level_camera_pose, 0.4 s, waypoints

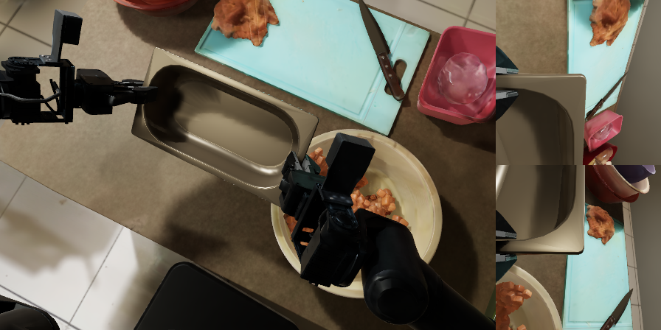R 86 659 173, -8 70 71, 94 28 -17, 16. L -191 691 322, 78 57 26, 58 -50 -64, 17. Camera 902, 0 97 25, 100 0 0
R522665293492570571594528483016 L452673330578557526558450436017

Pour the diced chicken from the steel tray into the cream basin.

R508670300482577561592536482000 L437676334571567520565447445000
